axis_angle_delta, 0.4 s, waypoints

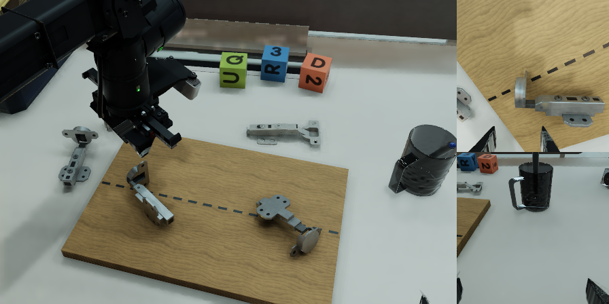R 238 -296 106, 96 0 -27, 0 -100 0, 88. L 427 123 125, 10 5 -99, -60 -80 -10, 31. Camera -29 -67 613, 68 9 -73, 13 -99 0

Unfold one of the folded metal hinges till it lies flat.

right position: 0.0 0.0 0.0
left position: 0.6 0.4 -6.3; rotation: 0.56 0.79 -0.23 5.0; gripper: 3.0
